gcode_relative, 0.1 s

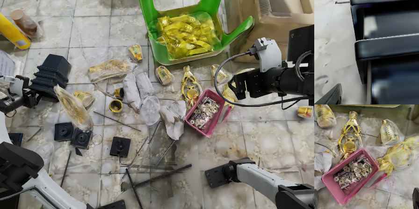R 277 -317 310, 46 1 -89, 1 -100 0, 98. L 589 434 40, 61 -46 -65, -59 -81 2, 49. Camera 148 1 765, 28 -9 -96, -30 -95 0

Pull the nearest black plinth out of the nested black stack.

T2 G91 G1 X0.6 Y0.4 Z0.5 A0.0 B0.0 C0.0 S47.6
